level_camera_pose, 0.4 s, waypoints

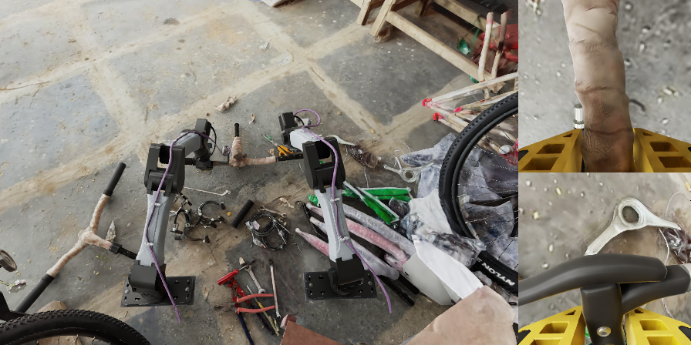R 199 1012 698, 51 75 42, 86 -45 -24, 22. L -220 1069 646, 5 98 18, 5 18 -98, 29. Camera 1123, 0 87 49, 100 1 0
R550753425551575542586455476022 L445767412505598518505518402029

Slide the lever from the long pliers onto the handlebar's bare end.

R548757423547579539588458479000 L445767411505598518504518402000
